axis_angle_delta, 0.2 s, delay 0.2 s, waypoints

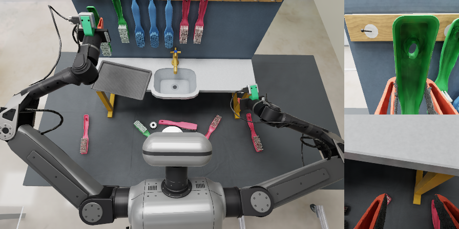R 453 -342 289, 71 8 -70, 15 -99 4, 50. L 607 280 609, 100 -1 -6, -1 -100 -1, 26. Camera -17 24 1172, 41 -2 -91, -2 -100 1

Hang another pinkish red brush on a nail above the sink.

right position: -3.6 -7.3 -10.3; rotation: 0.03 1.00 0.04 12.8; gripper: 5.0
left position: 3.0 -0.4 1.0; rotation: 0.19 -0.98 0.00 2.2; gripper: 0.1
